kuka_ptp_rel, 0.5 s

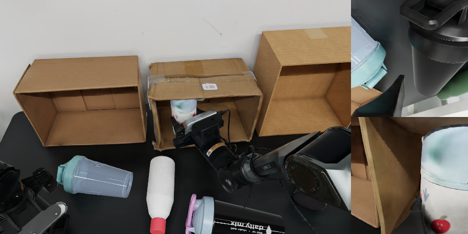R joints 33 147 -80 6 -61 -4, 519 24 99, 88 48 -5, 48 -88 0, 65. L joints 7 89 -34 30 28 111, 266 374 105, 25 28 -93, -76 65 -1, 99. Camera 15 44 635, 68 1 -73, -2 -100 -3

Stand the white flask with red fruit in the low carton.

R: PTP_REL {A1 -2.86, A2 6.61, A3 -14.49, A4 -3.52, A5 5.81, A6 1.81}
R: GRIP(51.0)
L: PTP_REL {A1 1.11, A2 5.01, A3 0.84, A4 3.72, A5 -4.67, A6 -3.38}
